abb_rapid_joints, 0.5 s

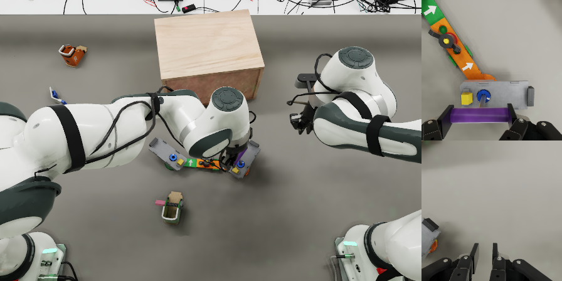R joints 26 -19 4 -153 2 135 30, 340 -324 174, 0 0 -100, -1 -100 0, 22. L joints -65 31 1 -101 -9 141 -112, 280 -119 112, -2 -17 -99, 80 -59 9, 72. Camera -60 -3 1028, 40 -3 -92, -3 -100 2
T_ROB_R: MoveAbsJ [25.9,-18.6,4.3,-153.4,1.6,134.9,30.2], vmax, fine, tool0;
T_ROB_R: g_MoveTo 22.3;
T_ROB_L: MoveAbsJ [-65.3,31.4,0.5,-100.7,-8.8,140.6,-112.1], vmax, fine, tool0;
T_ROB_L: g_MoveTo 72.4;

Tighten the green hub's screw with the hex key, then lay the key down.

T_ROB_L: MoveAbsJ [-65.4,30.6,0.6,-101.0,-8.5,140.0,-112.4], vmax, fine, tool0;
T_ROB_L: g_MoveTo 32.7;
